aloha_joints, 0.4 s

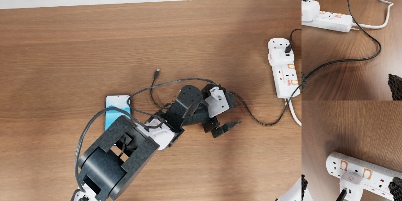R joints -34 139 130 -67 -22 56, 471 -496 110, 41 17 -90, -91 0 -41, 89. L joints -46 130 66 41 31 11, 329 -203 62, 20 -93 -32, -98 -21 1, 89. Camera 44 44 906, 35 -2 -93, -6 -100 0
[-0.799, 2.268, 1.145, 0.723, 0.542, 0.193, 1.00, -0.602, 2.425, 2.276, -1.166, -0.384, 0.986, 1.00]

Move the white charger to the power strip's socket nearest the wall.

[-0.804, 2.279, 1.172, 0.728, 0.560, 0.200, 1.00, -0.537, 2.556, 2.467, -1.266, -0.394, 1.150, 1.00]
